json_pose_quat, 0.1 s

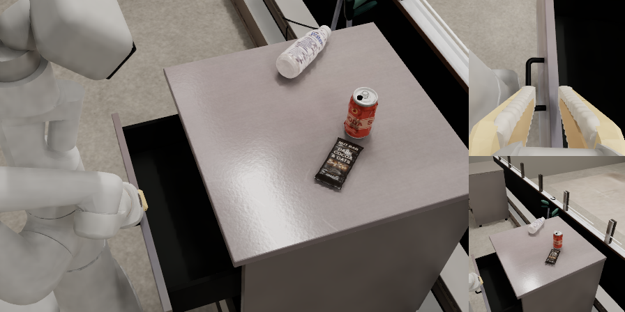R 154 -21 -88, 21 56 -80, 98 -9 19, 26. Camera 111 -797 1018, 22 58 -78, 93 -36 0
{"arm": {"position": [0.154, -0.021, -0.088], "rotation": [0.134, -0.681, -0.662, -0.283], "gripper": 0.026}}

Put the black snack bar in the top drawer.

{"arm": {"position": [0.161, -0.025, -0.076], "rotation": [0.136, -0.686, -0.656, -0.284]}}
